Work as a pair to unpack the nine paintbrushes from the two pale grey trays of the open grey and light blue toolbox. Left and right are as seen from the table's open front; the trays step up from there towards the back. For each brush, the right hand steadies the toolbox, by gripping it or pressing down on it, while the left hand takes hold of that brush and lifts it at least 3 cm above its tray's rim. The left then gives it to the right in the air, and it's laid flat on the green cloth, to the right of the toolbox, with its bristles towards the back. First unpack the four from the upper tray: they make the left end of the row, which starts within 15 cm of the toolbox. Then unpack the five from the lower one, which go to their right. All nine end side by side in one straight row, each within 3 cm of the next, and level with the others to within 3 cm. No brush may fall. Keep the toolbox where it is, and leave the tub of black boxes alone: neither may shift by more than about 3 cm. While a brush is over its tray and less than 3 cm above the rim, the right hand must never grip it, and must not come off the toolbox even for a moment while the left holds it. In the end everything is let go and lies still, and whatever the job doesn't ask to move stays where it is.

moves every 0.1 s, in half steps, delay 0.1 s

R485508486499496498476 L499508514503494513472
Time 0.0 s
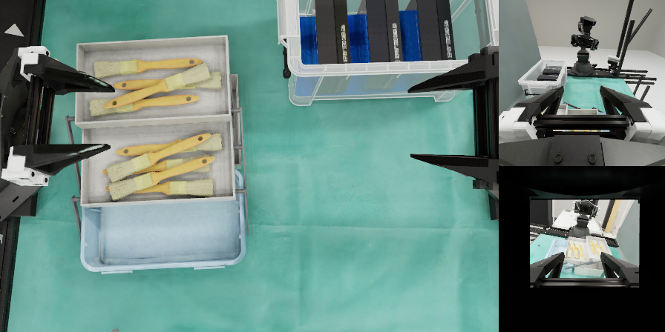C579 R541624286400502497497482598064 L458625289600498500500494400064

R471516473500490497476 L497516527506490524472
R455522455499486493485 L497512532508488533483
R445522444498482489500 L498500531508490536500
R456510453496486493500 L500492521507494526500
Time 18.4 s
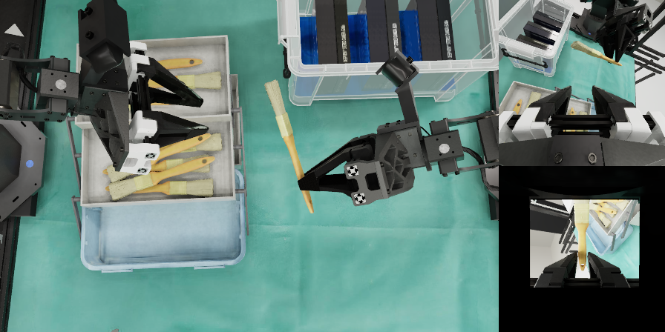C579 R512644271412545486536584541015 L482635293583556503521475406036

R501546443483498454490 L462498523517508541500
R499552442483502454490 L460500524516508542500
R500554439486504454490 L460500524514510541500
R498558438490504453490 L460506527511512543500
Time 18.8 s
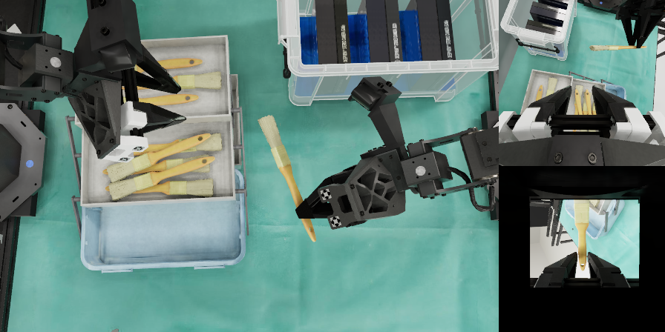C579 R512651262426565481559575530015 L474636297566575506519491402036

R497558439492504454490 L461508532510510545500
R495560440494508454490 L460508533507510544500
R497562442497510454490 L460508533506510546500
R498566443500512455490 L458510537501510547500
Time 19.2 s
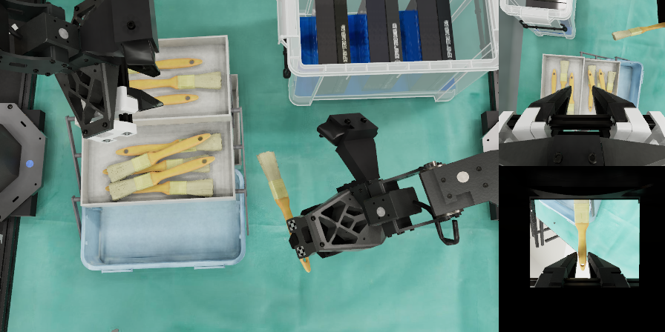C579 R512660254443580481576560523015 L468637302547588506513500401036

R498568446503514455490 L458510540498510547500
R496570450504516456490 L456510544494510545500
R497572454505516458490 L456510547491510545500
R498572459510518460490 L457510548492500534500
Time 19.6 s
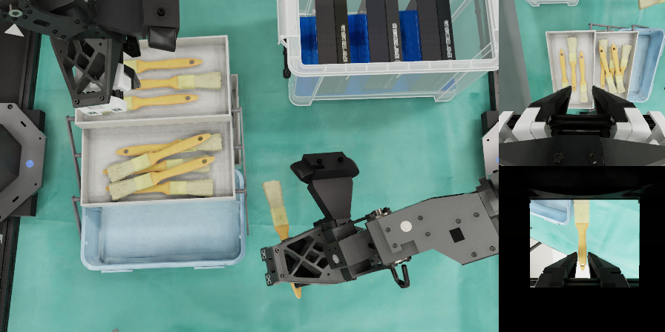C579 R510671246464592486591538514015 L460640310521598503504502400036

R499574463512522460490 L459510547493492525500
R502576466512522463490 L475506530495492512500
R503572473512520465490 L489500512497496505500
R504552483510514475490
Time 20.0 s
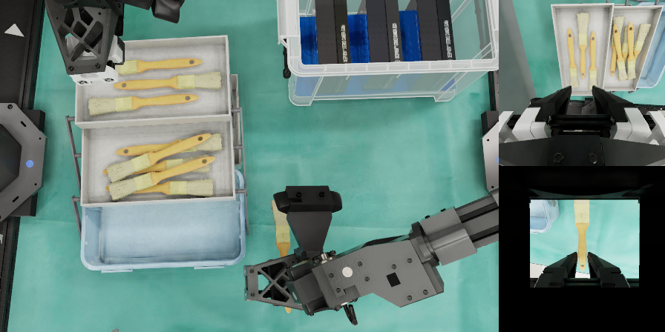C579 R510683240484599495599516502015 L454642317508600500506499400036

R504544489508508485490 L502496496
R504538489505502493490 L502496496
R505538490503500495490 L502496496
R505532490 L503496497
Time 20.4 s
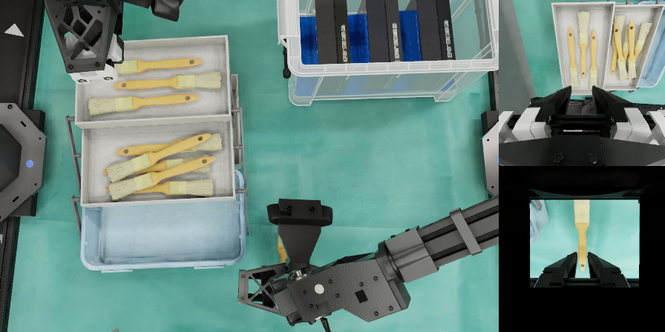C579 R509691238492600500600508498015 L454642317507600500506499400036

R505526493 L503496497
R506518495
R506514495
R507516496
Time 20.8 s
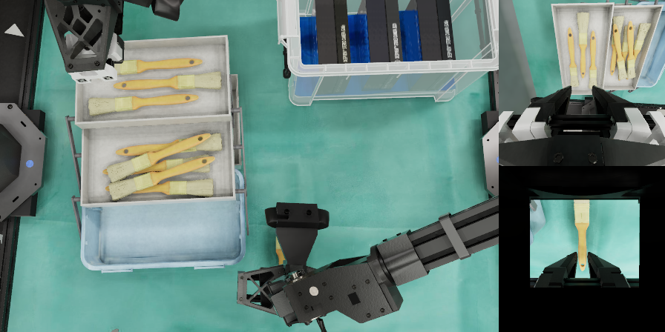C579 R509695238493600500600507497015 L454641317507600499506499400036

R510518496
R510520496
R511520498
R514514498
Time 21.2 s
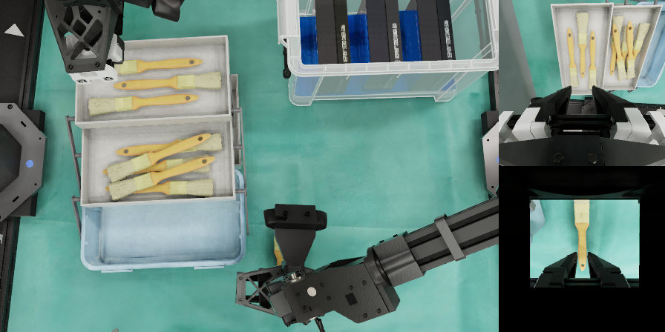C579 R508697237492600499600508497015 L454641317507600499506499400036

R516510500
R516508500
R516508500
R514508498
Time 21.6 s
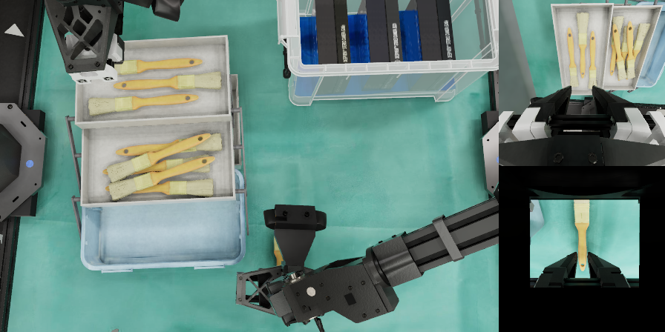C579 R508698237492600499600508497015 L454641317507600499506499400036

R511506498
R507504499
R504502502
hold
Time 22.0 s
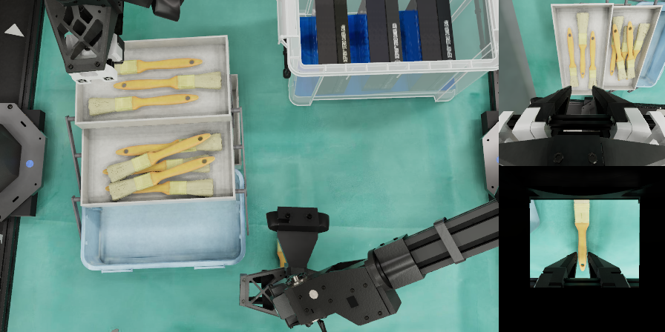C579 R510699237493600500600507498015 L454641317507600499506499400036

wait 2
R500500500500502500514
R500500500500502500514
R500500500500500500511
hold
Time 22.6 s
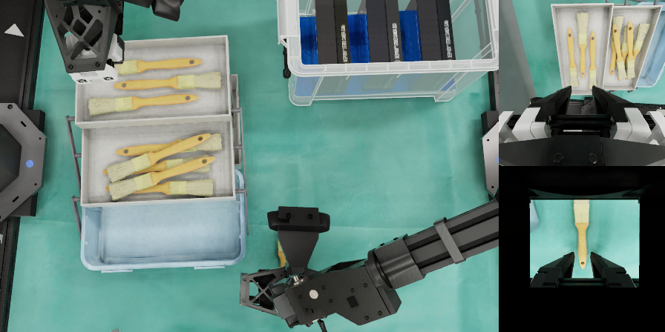C579 R510699237493600500600507497027 L454641317507600499506499400036

hold
hold
hold
R497482500 L503510495500502500488
R493464501 L508518491500502500488
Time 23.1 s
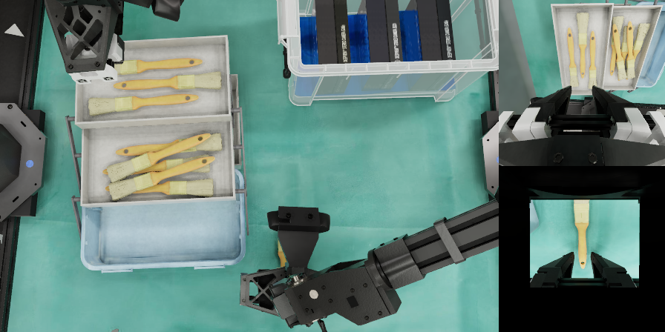C579 R510699237494600500600506497027 L454641317508600499506499400033

R487440501500486503500 L511530485500502503493
R483422499499472508500 L511538482500502506500
R477412501499464514513 L513546481499500508500
R476412503499460517513 L511550479499498508500
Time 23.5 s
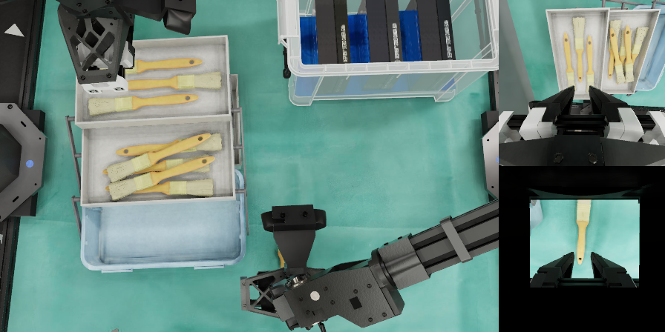C579 R511693238495600502600505509029 L457645315507600500505499400024

R474416507499458517508 L510558481499496511500
R473418508500458518500 L510566481499494511500
R470420511502460517500 L507566483499492511500
R467420513502460517500 L502564487499492508500
